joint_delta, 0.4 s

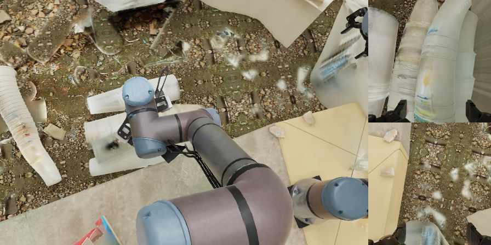R joints -107 -93 -106 -74 97 69, 429 -433 371, -1 11 -99, 100 8 0, 87. L joints 84 -79 133 -141 -95 -98, 405 259 171, -7 -7 -99, -100 -5 8, 87. Camera 157 393 1251, 20 -24 -95, -33 -93 16

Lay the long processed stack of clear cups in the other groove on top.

R500500500500500500501 L502485493522501501501
